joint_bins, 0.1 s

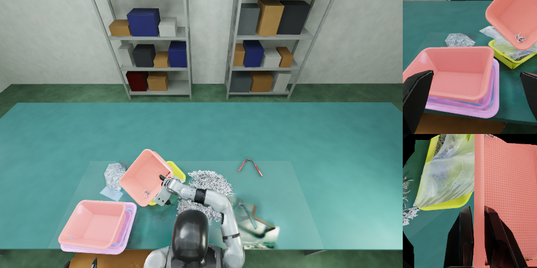R joints -128 -13 70 24 2 15 66, 299 173 269, 39 46 -80, 28 77 58, 9. L joints 76 22 97 4 -76 21 -81, -27 397 319, 95 16 -27, 15 -99 -6, 82. Camera -75 -26 1082, 66 3 -75, 4 -100 0

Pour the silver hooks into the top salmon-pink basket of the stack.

130 132 127 131 128 127 123 0 128 128 128 128 128 128 128 255
